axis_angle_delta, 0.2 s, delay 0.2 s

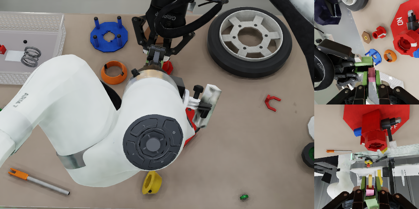R 428 11 222, -67 24 -70, -33 -94 0, 17. L 396 19 244, 73 4 -68, -67 23 -71, 13. Camera -13 -8 861, 47 2 -88, 2 -100 -1

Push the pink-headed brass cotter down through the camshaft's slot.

right position: 1.5 -0.6 1.4; rotation: 0.11 0.99 -0.03 0.1; gripper: 1.8
left position: 0.0 0.0 0.0; gripper: 0.0
